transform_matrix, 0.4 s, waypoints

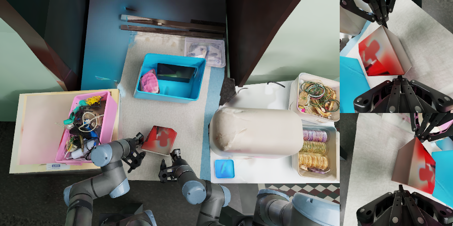R 349 52 58, 49 25 -84, 86 2 51, 0. L 404 199 65, 26 -35 -90, -70 58 -42, 0. Camera 273 63 1207, 23 0 -97, 1 -100 0
right matrix: -0.142 0.861 0.488 0.349 0.968 0.018 0.250 0.052 0.206 0.508 -0.836 0.058; gripper: 0.000
left matrix: -0.669 -0.697 0.259 0.404 -0.738 0.578 -0.349 0.199 0.094 -0.424 -0.901 0.065; gripper: 0.000

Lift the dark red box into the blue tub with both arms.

right matrix: -0.066 0.981 0.185 0.358 0.951 0.006 0.309 0.043 0.302 0.196 -0.933 0.105
left matrix: -0.595 -0.802 -0.055 0.409 -0.755 0.580 -0.305 0.186 0.276 -0.140 -0.951 0.099
